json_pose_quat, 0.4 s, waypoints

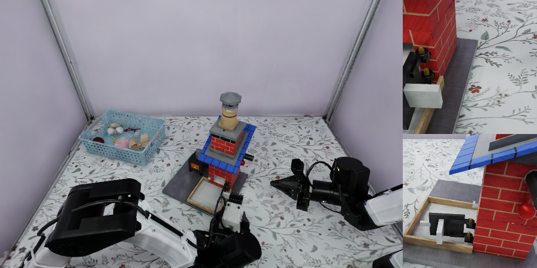R 248 -188 129, 37 91 -20, 93 -35 13, 0. L 194 -70 60, 91 -30 -29, -31 -95 0, 48. Camera -184 17 678, 77 1 -64, 1 -100 -1
{"right": {"position": [0.248, -0.188, 0.129], "rotation": [0.317, -0.613, -0.475, -0.547], "gripper": 0.000}, "left": {"position": [0.194, -0.070, 0.060], "rotation": [0.095, 0.794, -0.126, 0.586], "gripper": 0.048}}

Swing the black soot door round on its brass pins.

{"right": {"position": [0.248, -0.188, 0.130]}, "left": {"position": [0.219, -0.077, 0.060], "rotation": [0.091, 0.785, -0.112, 0.603]}}
